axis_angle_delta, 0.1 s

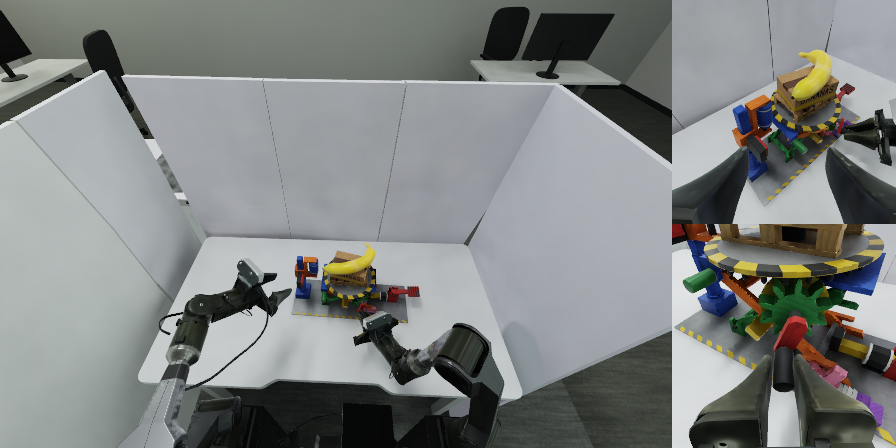R 296 -49 87, 80 45 -39, 48 -87 -2, 16. L 278 193 297, 65 -59 -48, -67 -74 0, 61. Camera -95 19 944, 68 4 -73, 5 -100 0

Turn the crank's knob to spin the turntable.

right position: -0.1 0.0 -0.1; rotation: -0.61 0.04 -0.79 0.7; gripper: 3.5
left position: 0.0 0.0 0.0; rotation: 0.46 -0.87 -0.20 0.2; gripper: 6.2
